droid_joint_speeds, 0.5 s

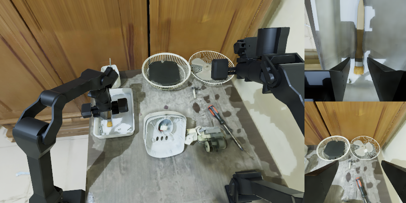R joints 0 69 74 -43 1 0, 352 -312 290, 79 -1 -61, -1 -100 1, 86. L joints -24 121 91 -63 0 -30, 351 152 21, -4 1 -100, 9 -100 -2, 33. Camera -61 -6 710, 57 -5 -82, -9 -100 0

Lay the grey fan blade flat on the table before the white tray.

[0.00, 0.00, 0.00, 0.00, 0.00, 0.00, 0.00, 0.02, -0.08, 0.14, -0.22, 0.00, 0.01, 0.60]
